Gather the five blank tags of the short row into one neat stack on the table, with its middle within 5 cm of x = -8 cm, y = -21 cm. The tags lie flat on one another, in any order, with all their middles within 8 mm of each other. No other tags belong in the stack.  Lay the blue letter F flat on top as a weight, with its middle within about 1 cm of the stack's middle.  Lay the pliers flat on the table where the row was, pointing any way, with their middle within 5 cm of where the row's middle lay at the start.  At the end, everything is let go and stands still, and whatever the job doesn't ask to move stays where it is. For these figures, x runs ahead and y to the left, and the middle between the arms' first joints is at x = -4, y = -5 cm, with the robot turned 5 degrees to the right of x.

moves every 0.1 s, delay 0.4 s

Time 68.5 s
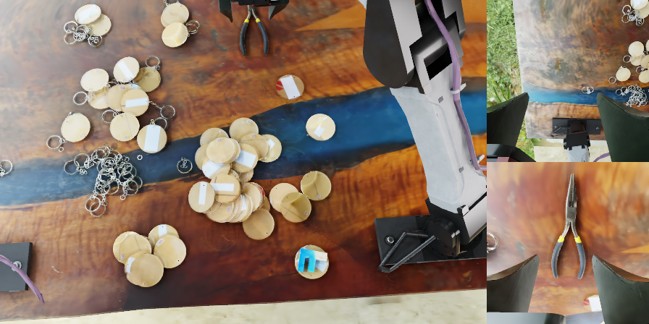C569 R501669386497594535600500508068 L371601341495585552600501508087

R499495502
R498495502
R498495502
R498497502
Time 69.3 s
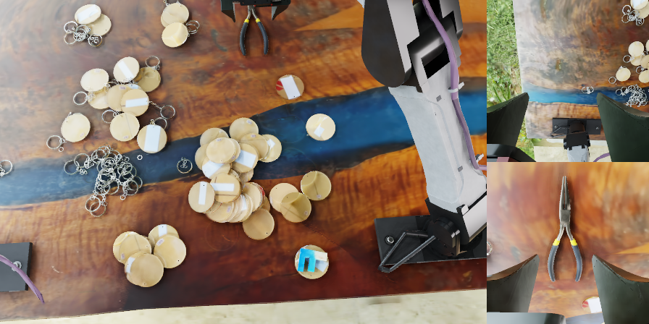C569 R502670387500594535600498505068 L371601341495585552600501508087

R500505500
R499509501
R499513501
R500516500
R501517498
R503518496
R504518494
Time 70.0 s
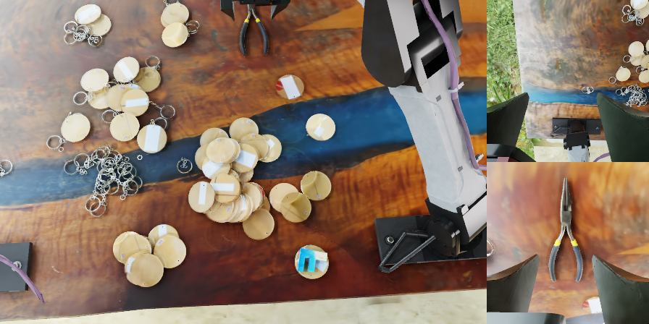C569 R502670387499593536600499505068 L371601341495585552600501508087

R504518494
R504516494
R504514495
R504512495
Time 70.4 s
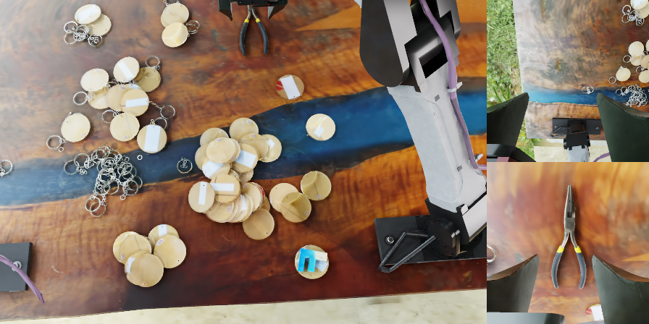C569 R501672388498593537600500505068 L371601341495585552600501508087

R504512495
R504512495
R504512495
R503509496
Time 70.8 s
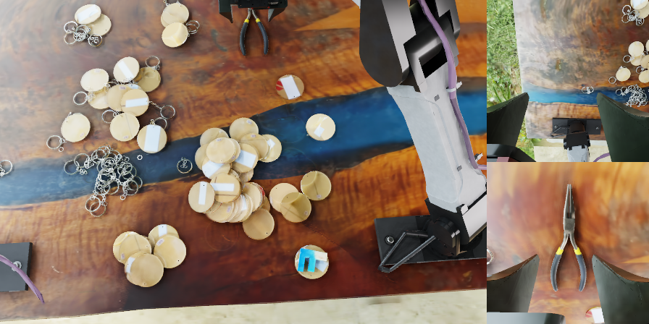C569 R501673388498593537600500505068 L371601341495585552600501508087

R501505498
R500502499
hold
hold
hold
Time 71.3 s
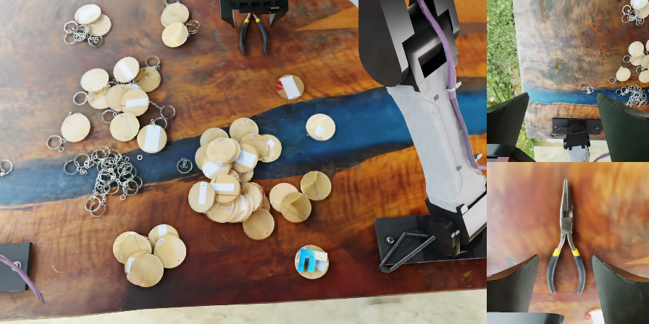C569 R502676387500594535600498505068 L371601341495585552600501508087

R500500500500500500461
R500500500500500500461
R500500500500500500477
R500500500500500500487
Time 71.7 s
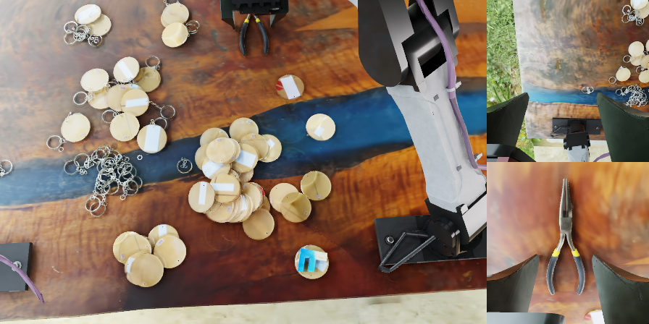C569 R502676387500594535600498505068 L371601341495585552600501508087

R500500500500500500487
R500500500500500500487
R500494500
R500489500
